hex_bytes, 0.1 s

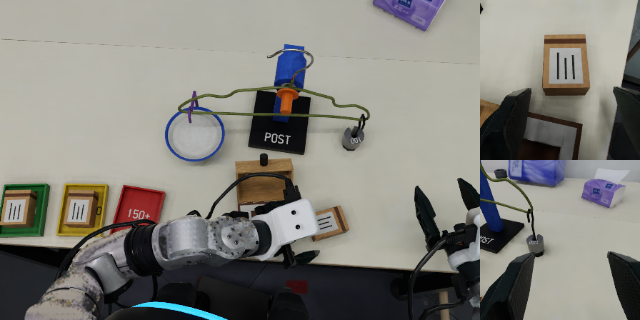R 282 581 174, -18 21 96, 98 0 18, 58. L 105 675 136, 75 63 21, 27 -1 -96, 67. Camera 712, 0 94 35, 100 0 0

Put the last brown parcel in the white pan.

8008008008008008004998008068038008008002DC
